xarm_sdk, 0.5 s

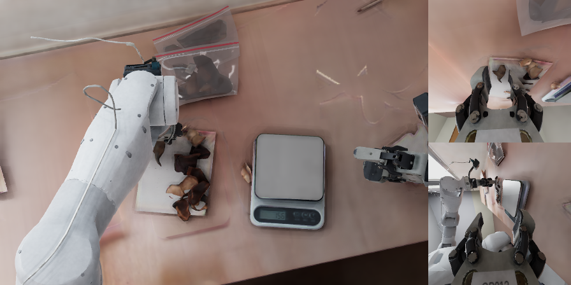R 396 -252 113, 45 82 -36, -8 -37 -93, 68. L 531 90 24, 5 -1 -100, -13 -99 0, 37. Camera 137 64 1297, 28 -6 -96, -21 -98 0
right.set_servo_cartesian([396.3, -252.0, 113.4, -111.4, -5.7, -26.6])
right.set_gripper_position(455)
left.set_servo_cartesian([530.6, 90.4, 23.9, 179.9, -2.8, -7.6])
left.set_gripper_position(250)

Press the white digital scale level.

right.set_servo_cartesian([396.5, -251.9, 113.4, -111.4, -5.7, -26.6])
right.set_gripper_position(460)
left.set_servo_cartesian([529.9, 91.5, 26.2, 180.2, -2.9, -7.7])
left.set_gripper_position(229)
